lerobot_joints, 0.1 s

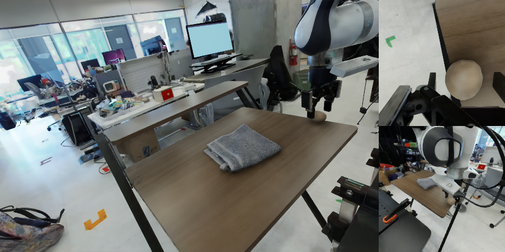R joints -16 45 -8 -111 12 156 -19, 549 -247 30, 0 0 -100, 24 97 0, 74. Camera 285 416 341, 80 -45 -40, -56 -80 -21
{"j1.pos": -16.2, "j2.pos": 45.2, "j3.pos": -7.7, "j4.pos": -110.8, "j5.pos": 12.4, "j6.pos": 156.3, "j7.pos": -19.2, "grip.pos": 84}

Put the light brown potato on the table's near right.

{"j1.pos": -15.7, "j2.pos": 46.8, "j3.pos": -8.0, "j4.pos": -109.8, "j5.pos": 12.8, "j6.pos": 156.9, "j7.pos": -17.8, "grip.pos": 84}
